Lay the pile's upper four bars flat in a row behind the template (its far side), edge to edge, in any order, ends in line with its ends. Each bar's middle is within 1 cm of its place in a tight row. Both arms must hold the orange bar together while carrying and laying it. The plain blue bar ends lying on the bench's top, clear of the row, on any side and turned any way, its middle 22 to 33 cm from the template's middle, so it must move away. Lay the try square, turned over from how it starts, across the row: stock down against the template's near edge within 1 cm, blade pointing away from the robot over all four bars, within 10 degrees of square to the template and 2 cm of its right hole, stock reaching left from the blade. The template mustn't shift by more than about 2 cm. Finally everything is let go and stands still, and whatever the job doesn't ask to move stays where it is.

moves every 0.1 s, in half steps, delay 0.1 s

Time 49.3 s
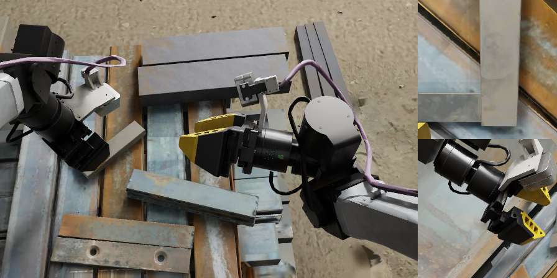C560 R493632331403502523517573566094 L447665344517597517572500431071

R502488503 L528564512502504496500
R502488503 L527586503
R502488503 L519600496492500499500
R502488503 L511586495490500500500
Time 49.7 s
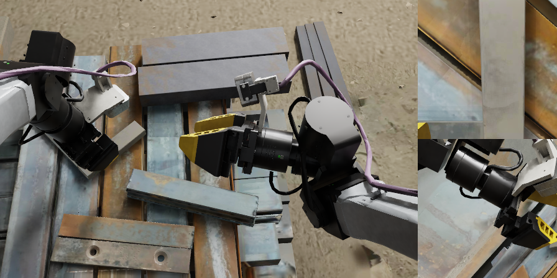C560 R493632331403502523517573567094 L450671347518596520571502429071

R502490503 L506568495493498500500
R502492503 L505552494494498502500
R501494502 L505544489494498502500
R500494500 L504538485493500500500
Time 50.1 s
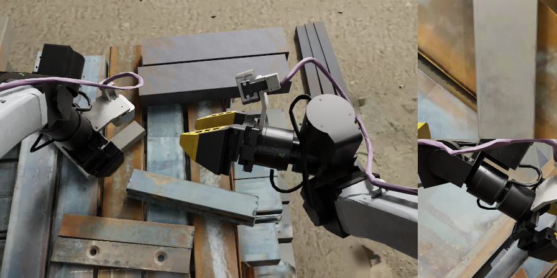C560 R493631331403501523517572567094 L451678348518596520571502429071

R500496500 L501536482490500500500
R502496499 L500534480490500500460
R500496500 L501532482490500500460
R500496500 L501530482490500500460
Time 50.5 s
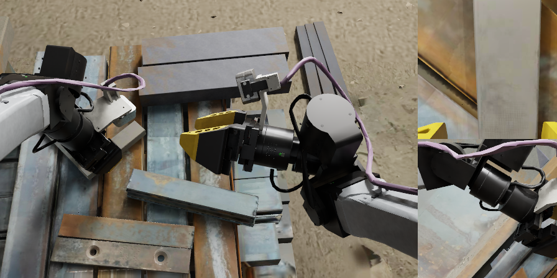C560 R493631331403501523517572568094 L451679348518596520571502429042

L500530483491498501468
R502496499 L500530483491498501469
L498530484491498501469
L498530484491498501469
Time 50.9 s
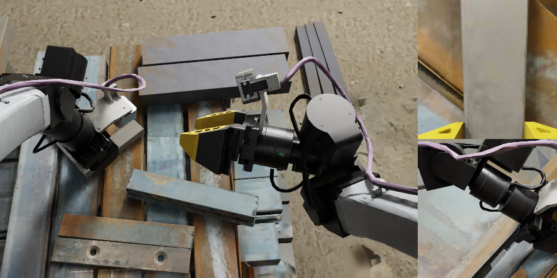C560 R493631331403501523517572568094 L451679348518596520571501429032

L498518484491498501490
L498504484491498501490
L498474484491498501490
L498446484491498501490
L501440487
L505416496504496495490
L509394506512492489490
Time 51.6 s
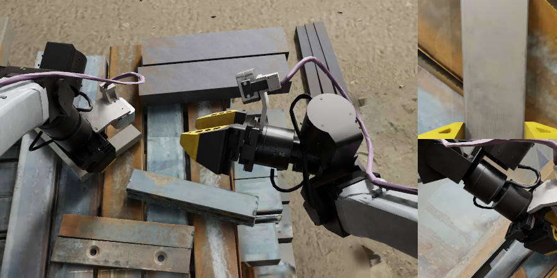C560 R493631331403501523517571568094 L450676345516598513571497430032

L511394509515492487490
L518374511524484478490
L524364510531478468490
R500496500 L528358504533472461490
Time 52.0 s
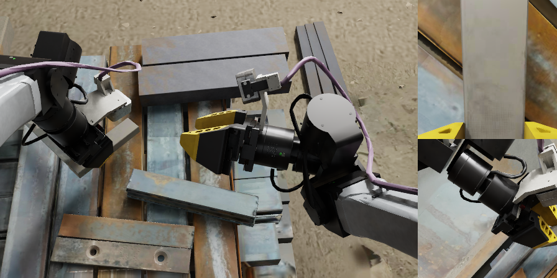C560 R493631331403501523517571568094 L451668344518597514574496433032

R498496501500498503500 L527362500534470455490
R496492505499496506500 L528370502533468451490
R494486509498496507500 L529378506534470448490
R492480516495494511500 L531378512534472445490
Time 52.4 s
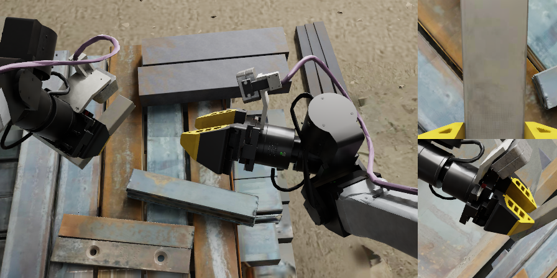C560 R493630331402500522515571569094 L453653341529592528583491445032

R490482520494494512500 L533374515538474443490
R489490523491492511500 L536368518541476441490
R489498523488492511500 L536362518542480439490
R489500523487490509500 L537360520542484439490
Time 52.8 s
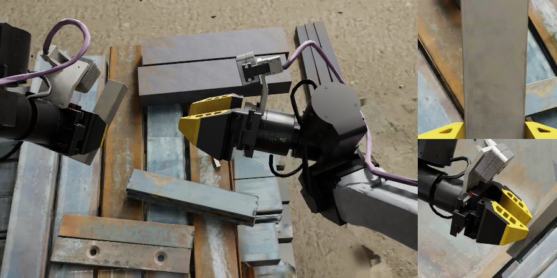C560 R492624334402494519509571570094 L456643339541582540588477458032

R489498523488490511500 L537358520543488437490
R488496521488490511500 L539358519544492435490
R488496521487490509500 L539354516546494434490
R488496521487490509500 L539352516546500434490
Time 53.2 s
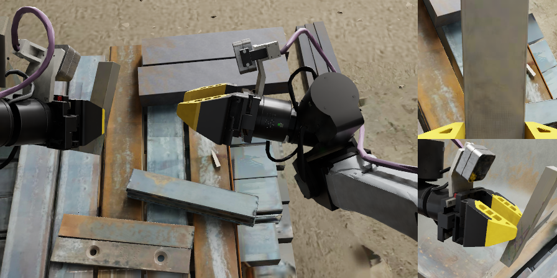C560 R491620336402489514502573569094 L459634338553568550585459467032

R489496523489490508500 L539346516548504433490
R490500524488490507500 L539346513548510433490
R490504524486490505500 L539344509549514435490
R488504524485488506500 L540346503550520436490
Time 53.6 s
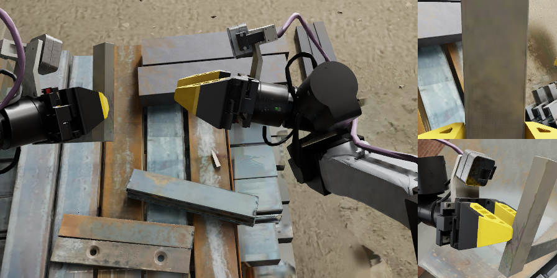C560 R490615339402484509495573568094 L462626339565550557573438471032

R488504524485488506500 L539344499551524438490
R488506524486488505500 L539348492552530440490
R489506523485488503500 L538350487552536442490
R489504525485490503500 L535366484551540448490
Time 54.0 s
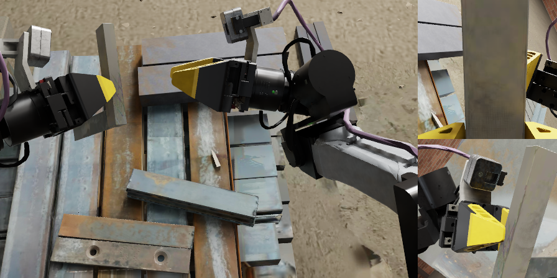C560 R488612342402481504488574566094 L467618341577527558552421467032

R489506525485490503500 L534386482547544456490
R489508525484490502500 L525422480544538468490
R487510527484488502500 L518446477542530477490
R484512526484490499500 L510456473542520487490
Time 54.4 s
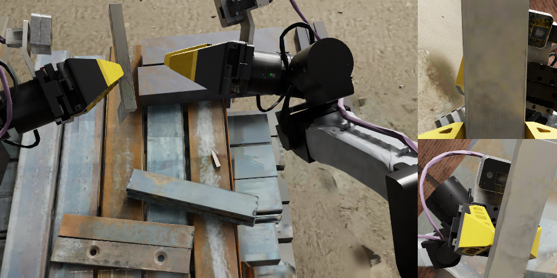C560 R487607344402478498482574565094 L472613342589504546526413458032

R480514524484490499500 L505456476542514494490
R471518518484494499500 L502446479542508497490
R460524517483496497500 L500442483542506499490
R453528517483498497500 L498446484537504500490
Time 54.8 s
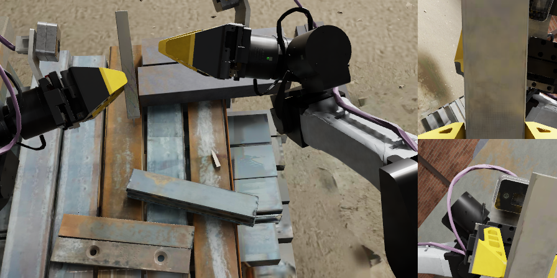C560 R486603346403477495479573565094 L472614341590500543521413455032

R443530514483498497500 L498452487536502501490
R442532515483500497500 L496454488533502501490
R447534519483504497500 L496454488533502501490
R455534523483506497500 L496454488533502501490
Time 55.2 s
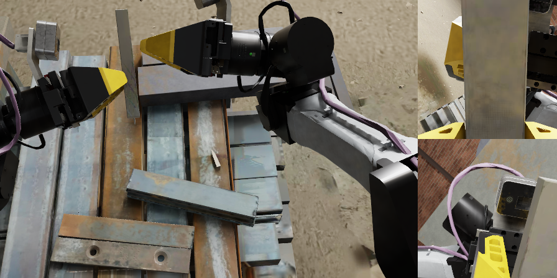C560 R479601344403478492478574563094 L473613340591499542520414453032

R460534524486506498500 L497454490533500501490
R468536524486506498500 L497454490533500501490
R465536520486504498500 L499454488533502501490
R462534515487504499500 L499454488533502501490
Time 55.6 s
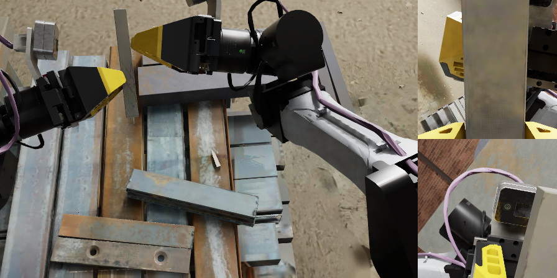C560 R477601345403478493479575563094 L472613340591499542520414453032

R462532513487502499500 L501456487533502501490
R463530507489502498500 L502456486533502501490
R464528504489502498500 L503456488531502502490
R465526503489502498500 L505456486531504502490
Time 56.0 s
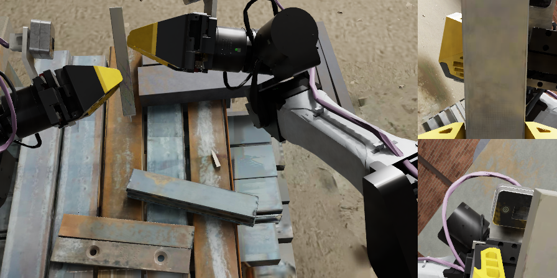C560 R476601346403477495479575563094 L471613341590498543521414453032

R466524500489500498500 L505456484531504502490
R467524499489500498500 L505456484531504502490
R469524498489498498500 L507456482531506502490
R469524498490498497500 L507456482531506502490
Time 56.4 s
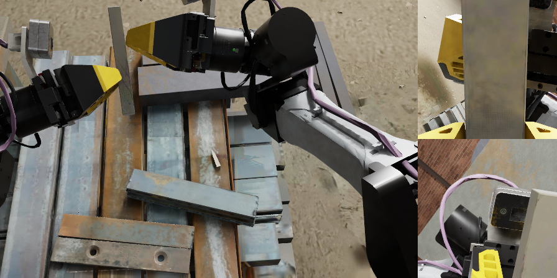C560 R475601347403477496480575562094 L471613341590498544521414453032

R469524498490498497500 L507456482531506502490
R470524497490498497500 L507456482531506502490
R469524495490498497500 L507456482531506502490
R470524497490498497500 L507456482531506502490
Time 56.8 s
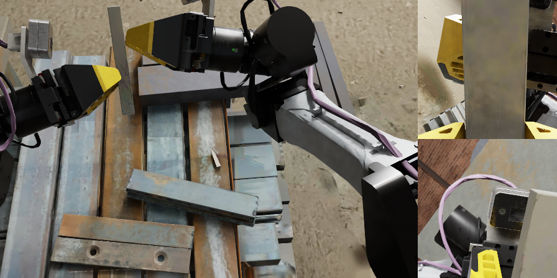C560 R475601347403478496480576562094 L471613341590498544521414453032

R470522497489498498500 L507456482531506502490
R471522494489498498500 L508458484530506500490
R472522496492498499500 L507460485528504502490
R481522504492500499500 L501468494523498501490
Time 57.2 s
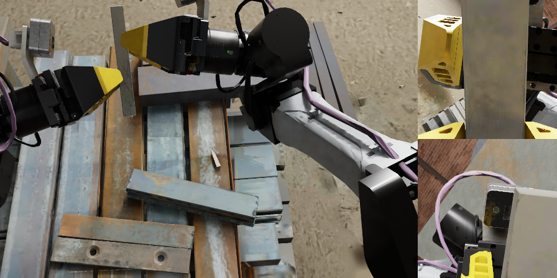C560 R473601345403478495479576562094 L472611339592497540520417448032

R488522511492502499500 L496474501517494500490
R488522511492502499500 L492476503514492499490
R488522511492502499500 L492476503513492498490
R488522511492502499500 L492476503513492498490
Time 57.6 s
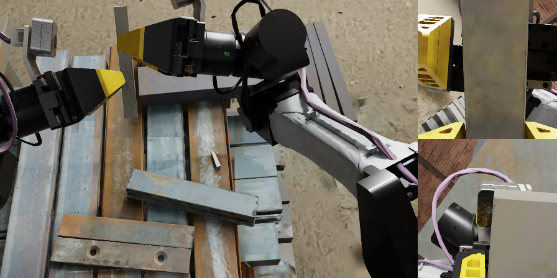C560 R472601345403478494479576562094 L473610338592496538519418445032

R491520511492502499500 L494478505512492499490
R490520510492502499500 L494480505512492499490
R493518508492502499500 L494480505509492499490
R495514506494500499500 L494480505509492499490
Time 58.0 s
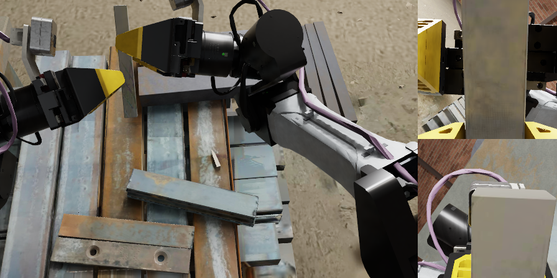C560 R472602346403478495480577561094 L473610338592495538519419444032

R496512505 L494480505509492499490
R495512504 L494482505509492499490
R495512504 L494480505509492499490
R495512504 L494482505509492499490
R495512504 L494482505509492499490
R495512504 L494482505509492499490
R497512502 L494482505509492499490
R500510500 L494482505509492499490
R505506496 L494482505509492499490
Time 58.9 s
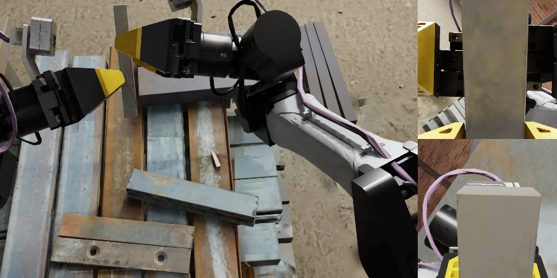C560 R471603346403478495480578560094 L473610338592495538519420444032

R508502494 L494486505507494500490
R510502493 L495492504
R511502492 L495498504
R511500492 L495498504
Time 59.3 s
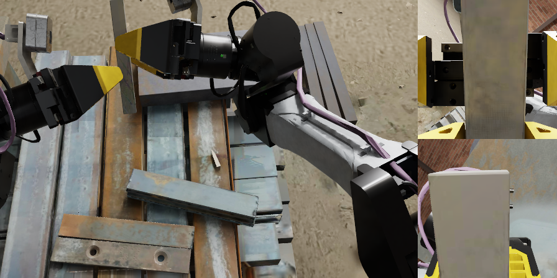C560 R471604346402479495480579559094 L472608338592494539520421442032

R511494492 L495498504
R510492493 L495498504
R510490493 L495498504
R510490493 L495498504
R511490495 L498498504
R510490493
R510490493 L497498502
R510490493 L497498502
R511490495 L497498502
R510490493 L497498502
R509490491 L497500502
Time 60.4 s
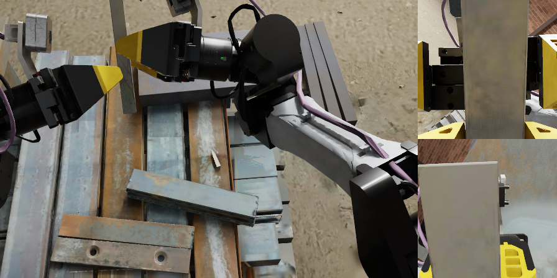C560 R471605346402479495480579558094 L472608338592494539520421441032

R509490491 L497500502
R509488491
R507488492
R507488492
R507488492
R507488492
R507488492
R507486492
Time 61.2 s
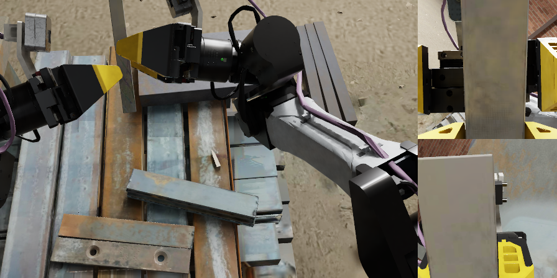C560 R471606346402479495480579558094 L472608339591493540520422441032

R506484491
R504484492
R505482494
R505484494
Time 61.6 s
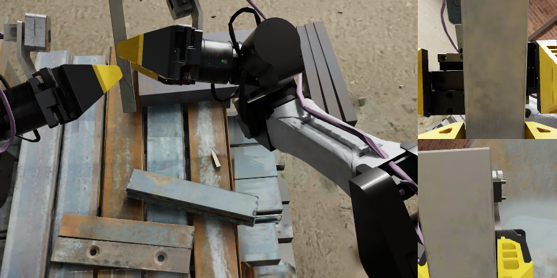C560 R472606345402479495480579558094 L472608339591493540520422441032

R505484494
R510484493503500500476
R514482492503500500476
R512482493503500500460
R512482496504500502460
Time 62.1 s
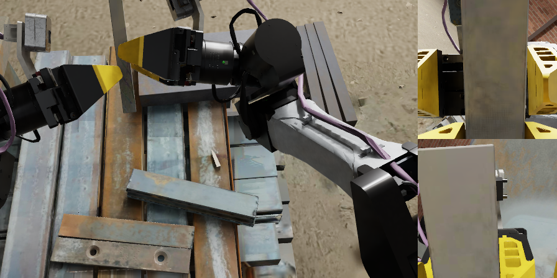C560 R472606345402479496480579557064 L472608339591493540520422441032

R509484496504500502460
R507492500500500500462
R507496502499500498469
R507496502500500500469
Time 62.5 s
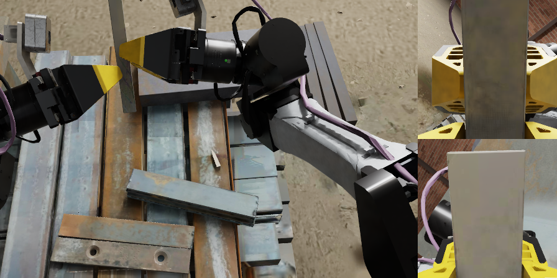C560 R473604344403478495479578559032 L472608339591494541521421442032

R507496502499500498469
R507496502 L502498499500502500519
R507496502 L502498499500502500519
R507496502 L502498499500502500517
R507486502 L502508503
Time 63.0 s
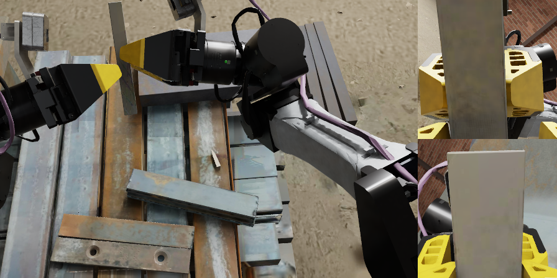C560 R473605344402479494480579557032 L472607338591492541521423440050

R505486504 L502508503494502499500
R505486504 L502508503
R513488501506506501490 L489514498494502499522
R519490499509508499490 L475520493494502499522
R536486491519516491490 L465540483494500505511
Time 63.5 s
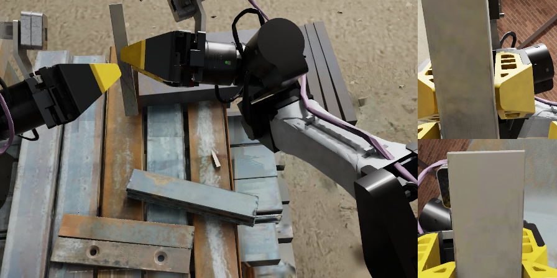C560 R473609345402482496483582554032 L471604337591490540521427435071

R550462481535524490490 L459570478486500508500
R564432468551528488490 L487602479483498517500
R568410465565528487490 L517618485483496525500
R570414467570526484490 L540624491486496535500
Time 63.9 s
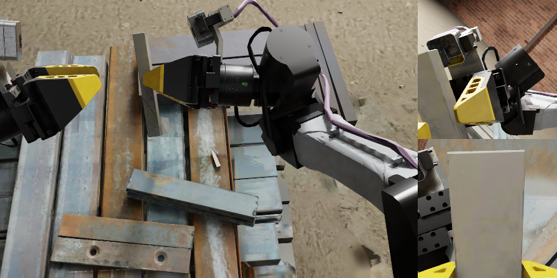C560 R480616342400494503497584554032 L467605334590491542527435429071

R570438471568524478490 L551630495485496541500
R570468474562520472490 L550636501484496546500
R570486474558516468490 L544640503482496550500
R569496469556510464490 L538630502482500553500
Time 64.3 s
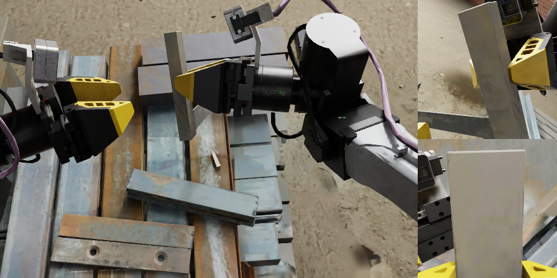C560 R492612338401506515515569571032 L475612331590503543538449423071

R570494467557504463490 L536620496483504555500
R571492461557496463490 L535616490483510555500
R571492458556490462490 L534622485481514556500
R571500455553484464490 L530626483478516555500
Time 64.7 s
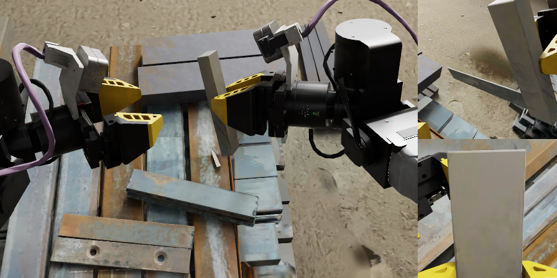C560 R504618335406525524533552578032 L482618332588520543548467418071

R569506455550478463490 L526632481474518556500
R546494461542478477490 L516626478469514542500
R543494461541472478490 L513620473469516542500
R545492460540468481490 L514618472469518542500
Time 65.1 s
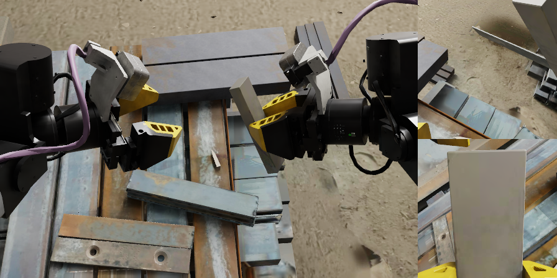C560 R516626330412541524540535585032 L487624333585536539547484413071

R537480466539468486490 L516606474470518537500
R541480468539466489490 L515606469470520537500
R542480469540462491490 L513608463469522540500
R534480472538464495490 L512604466468520538500
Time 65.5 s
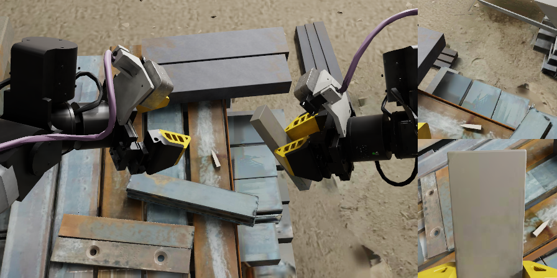C560 R526633325417552519535523591032 L490628333581547534542494409071

R539494472532462496490 L513604463468524538500
R539508469529458499490 L512608459469528542500
R527504476522464504490 L508602460467524536500
R516498481519468506490 L509604454467526539500
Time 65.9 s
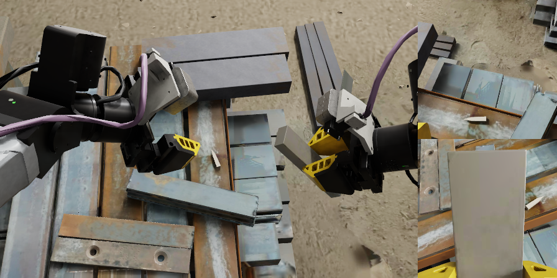C560 R535637321420558514524511597032 L494631333577558528532504405071

R505488484516472508490 L507606452466530542500
R495478489514478512490 L512606452469536545500
R488472494511484515490 L511610447467540546500
R486468498507490517490 L505610442465542548500
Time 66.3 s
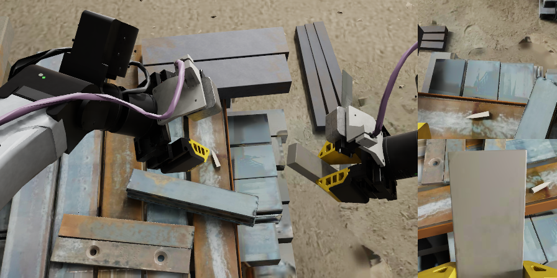C560 R539641319421561509514504599032 L498635333571568520517512402071

R484466499506492518490 L502608442465542548500
R483466500503494518490 L500610438465542548500
R483466500503494518490 L496614434464540549500
R483466500501494519490 L487616435461530545500
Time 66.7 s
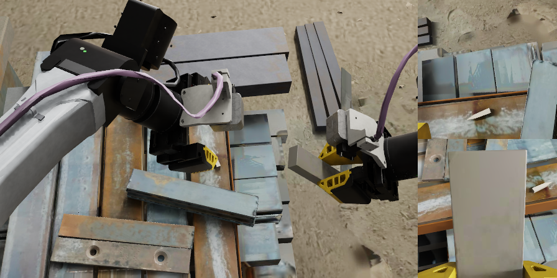C560 R539641319421561508512503599032 L502640333562578510495517402071

R483466500501494519490 L478614437461518541500
R484466502501494519490 L474606440462510535500
R482466503501496519490 L473598443464506532500
R482466503501496519490 L477594445462504530500
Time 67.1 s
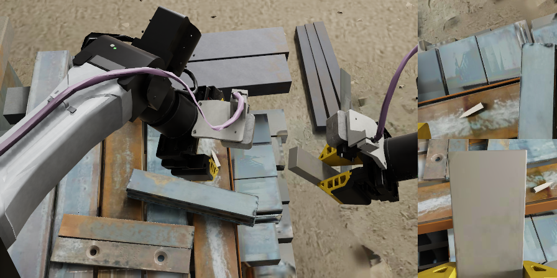C560 R539641318421561508512503599032 L503646332553585505483517403071

R482466503501496519490 L477594445461502528500
R482466503501496519490 L477596445460500527500
R482466503501496519490 L476594443460500527500
R482466503501496519490 L476592443460498524500
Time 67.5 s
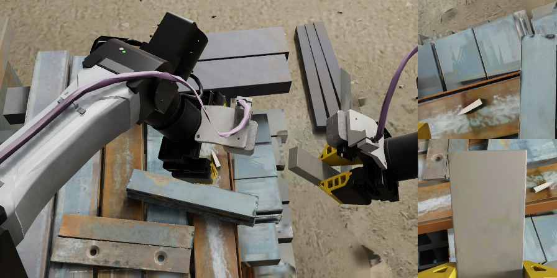C560 R539641318421561508512503599032 L503649332549587506481517403071

R482466503501496519490 L478588442459498522500
R482468503501496519490 L478586442458498521500
R483472500501496519490 L478584442460498519500
R483478497500496517490 L478584442460498519500
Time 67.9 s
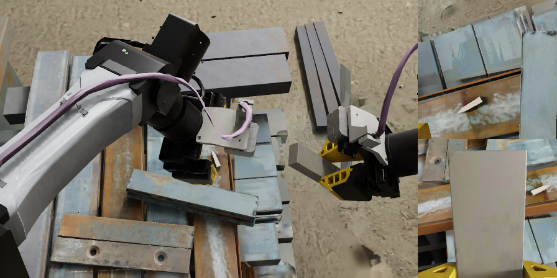C560 R539640319421561508511502599032 L503649332548588506481517403071

R485480496499498516490 L478584442458498521500
R485480496499498516490 L478582442458498521500
R486480498499498516490 L479580441457498519500
R486480498499498516490 L479580441459498518500
R486480498499498516490 L479578441459498518500
R484478499502498516490 L479578441459498518500
R484478499502498516490 L479580441459498518500
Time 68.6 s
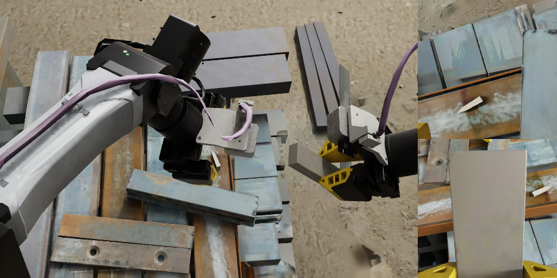C560 R539639319420560507511502599032 L503650333547588506481517403071

R487480499501498514490 L479580441459498518500
R487482499499498513490 L476578440459498518500
R489482498501498512490 L478580439457500519500
R489484498501498512490 L478580439457498519500
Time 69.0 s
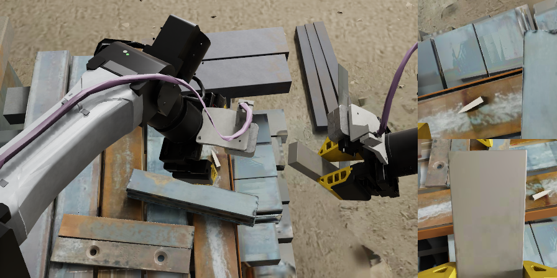C560 R539639319420559507511502599032 L503650333547588507481518403071

R489484498501498512490 L478580439457498519500
R489484498501498512490 L478578439457498519500
R489484498501498512490 L478578439457498519500
R489484498501498512490 L478578439457498519500
R489484498501498512490 L478578439457498519500
R489486498500498510490 L478578439457498519500
R492490499500500507490 L478572442461500518500
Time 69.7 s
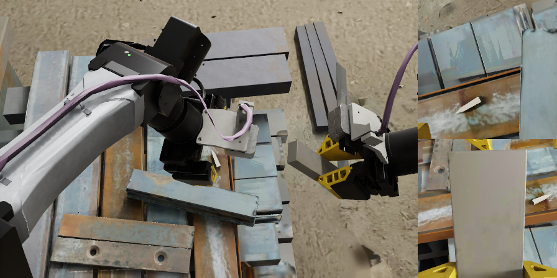C560 R538638319418557507510502599032 L503652332546589505481515403071

R494494499 L478552447466498515500
R497498500 L482526459475498510500
L486510468482498506500
L488508469484500505500
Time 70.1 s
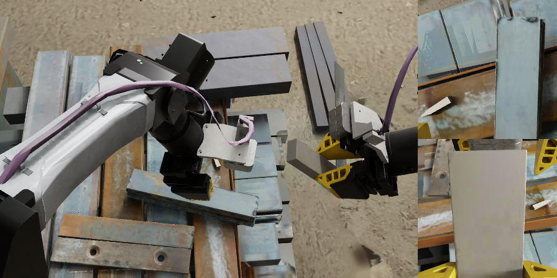C560 R538637319417556507510502599032 L502659329542591497480506402071

L489508471484500505500
L479520468484500502500
L468530466483500500500
L454552464482502496500
L447556472489502491500
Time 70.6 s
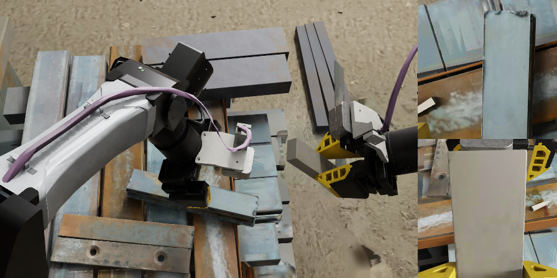C560 R537637319417555507510502599032 L500663326541591493480501402071

L455540483493502488500
L470528492499502491500
R499500496 L488516501504504492500
R499500496 L493518498502504496500
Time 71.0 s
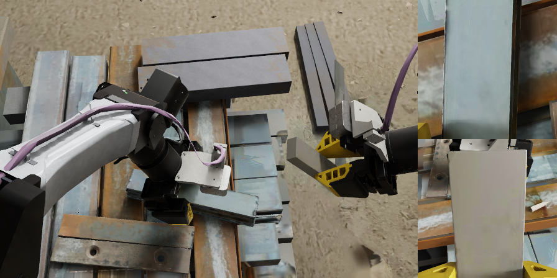C560 R537637320417555508510502599032 L494674324542590490481498402071

L490524493497502500489
L490526493495502504489
L489530491494500505494
L485530486490500507500
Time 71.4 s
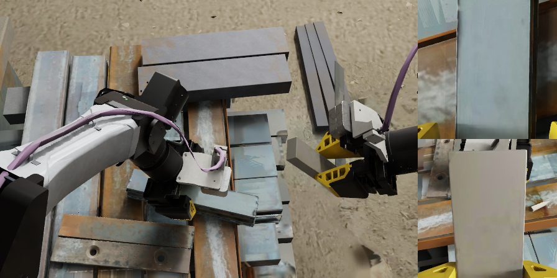C560 R537637319417555507510502599032 L494676326544589493479503402061

L483530483489500508500
L484530482489500508500
L484532482490500510500
L484530482490500510500
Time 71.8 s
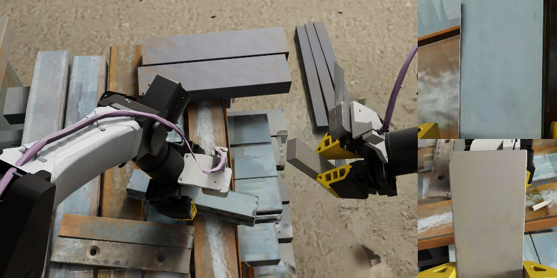C560 R537637319417555507510503599032 L495679327544590494480503402061

L481528481490500510500
L481528481490500510500
L481528481490500510500
L481528481490500510500
